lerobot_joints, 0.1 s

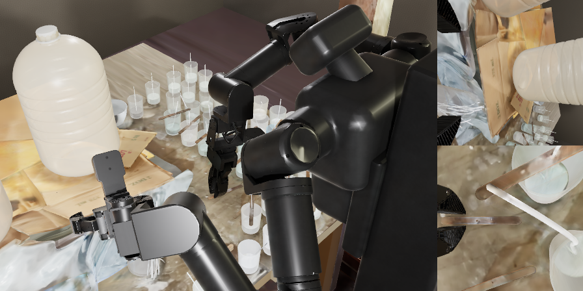R joints 95 -168 -73 -88 86 -63 13, 374 25 14, 5 13 -99, -96 28 -1, 16. L joints 38 27 83 -149 34 69 -66, 263 447 316, 76 -30 -57, -36 -93 0, 105. Camera -464 849 1114, 56 -55 -62, -71 -71 0
{"right_j1.pos": 94.7, "right_j2.pos": -168.4, "right_j3.pos": -73.4, "right_j4.pos": -88.3, "right_j5.pos": 86.1, "right_j6.pos": -62.7, "right_j7.pos": 13.1, "right_grip.pos": 15, "left_j1.pos": 37.8, "left_j2.pos": 27.5, "left_j3.pos": 82.8, "left_j4.pos": -149.5, "left_j5.pos": 34.0, "left_j6.pos": 69.5, "left_j7.pos": -65.9, "left_grip.pos": 100}

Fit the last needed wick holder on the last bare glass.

{"right_j1.pos": 95.1, "right_j2.pos": -168.4, "right_j3.pos": -73.2, "right_j4.pos": -88.1, "right_j5.pos": 86.2, "right_j6.pos": -62.5, "right_j7.pos": 12.9, "right_grip.pos": 7, "left_j1.pos": 37.8, "left_j2.pos": 27.5, "left_j3.pos": 82.8, "left_j4.pos": -149.5, "left_j5.pos": 34.0, "left_j6.pos": 69.5, "left_j7.pos": -65.9, "left_grip.pos": 100}
